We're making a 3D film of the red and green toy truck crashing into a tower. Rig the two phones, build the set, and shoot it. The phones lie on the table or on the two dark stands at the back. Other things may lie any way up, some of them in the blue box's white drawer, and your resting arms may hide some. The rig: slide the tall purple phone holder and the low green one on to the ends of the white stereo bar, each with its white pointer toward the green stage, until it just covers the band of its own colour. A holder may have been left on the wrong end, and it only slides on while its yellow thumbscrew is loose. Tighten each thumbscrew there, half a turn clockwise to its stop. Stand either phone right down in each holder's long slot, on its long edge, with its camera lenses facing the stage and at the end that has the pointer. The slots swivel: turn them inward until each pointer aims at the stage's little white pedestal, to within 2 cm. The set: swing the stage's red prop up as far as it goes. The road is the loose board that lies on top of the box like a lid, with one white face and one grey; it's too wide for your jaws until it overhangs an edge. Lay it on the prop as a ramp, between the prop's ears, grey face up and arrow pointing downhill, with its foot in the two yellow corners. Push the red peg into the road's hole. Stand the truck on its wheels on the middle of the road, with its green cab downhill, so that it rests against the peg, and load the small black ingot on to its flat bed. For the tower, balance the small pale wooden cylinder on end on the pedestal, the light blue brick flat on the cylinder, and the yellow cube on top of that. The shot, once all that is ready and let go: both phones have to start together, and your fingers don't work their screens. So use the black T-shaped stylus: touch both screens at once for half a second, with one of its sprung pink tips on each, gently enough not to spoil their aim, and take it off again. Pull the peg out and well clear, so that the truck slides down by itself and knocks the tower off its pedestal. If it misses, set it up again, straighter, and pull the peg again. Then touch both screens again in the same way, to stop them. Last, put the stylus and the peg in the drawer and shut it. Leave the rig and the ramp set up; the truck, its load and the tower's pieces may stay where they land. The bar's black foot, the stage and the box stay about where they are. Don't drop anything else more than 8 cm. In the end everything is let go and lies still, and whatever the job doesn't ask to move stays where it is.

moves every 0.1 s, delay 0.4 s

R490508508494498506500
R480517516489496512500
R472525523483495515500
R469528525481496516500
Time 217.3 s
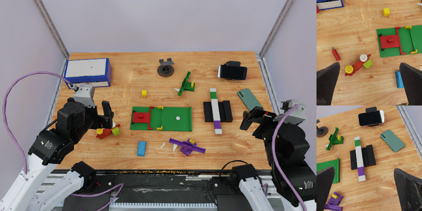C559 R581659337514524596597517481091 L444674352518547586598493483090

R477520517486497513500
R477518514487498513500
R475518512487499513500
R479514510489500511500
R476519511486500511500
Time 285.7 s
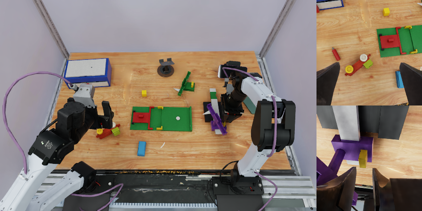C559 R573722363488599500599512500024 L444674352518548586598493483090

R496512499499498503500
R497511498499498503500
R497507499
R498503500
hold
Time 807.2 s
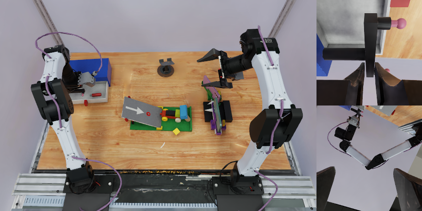C559 R538659382424563516513539409090 L389717403497600500505500400012

hold
L501500502
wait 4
L500504505502500500490
L499507508
L498511509
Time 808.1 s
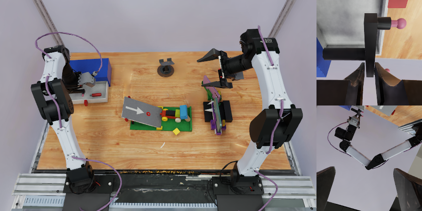C559 R538659382424563516513539409090 L389717403498600500505500400012

L498515509
L498516509
L499514509
L498514510
L498514509
L498515509502499501490
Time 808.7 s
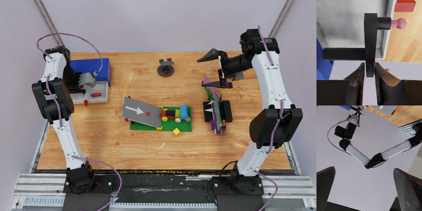C559 R538659382424564516513539409090 L389722405498600500505500400012

L498514509
L499513507
L499515504
L499517500
L500519498
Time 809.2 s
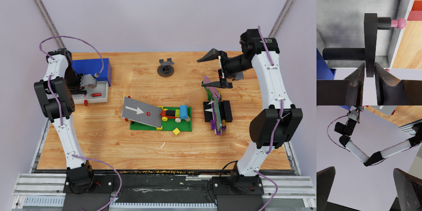C559 R538659382425564516513539409090 L388726408498600501506502400012

L500520498
L500519497498499500490
L501516495
L501515493497499500490
L501511493
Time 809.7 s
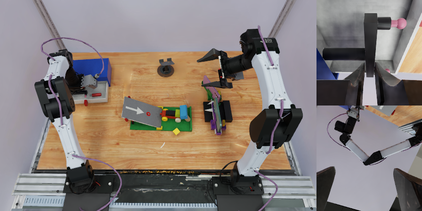C559 R538659382425564516513539409090 L388730409497600503506504400012

L501509493
L501507494
L501507494
L501507494498500500519
L501507494498500500519
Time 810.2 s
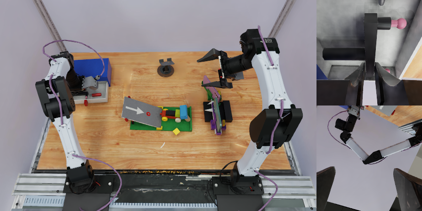C559 R538659382425564516513539409090 L388732409497600503506503400012

L501506494498500500518
L500503497
hold
hold
hold
L500494496498500500500
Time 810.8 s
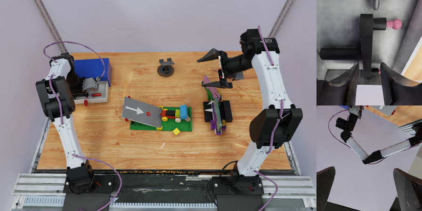C559 R538659382425564516513539409090 L388734408498600501506501400030

L501490492497500500500
L501482491498499499500
L501474492
L502464494503496499500
L503455495507494499500
L507449489511489497500
L511448481513485495500
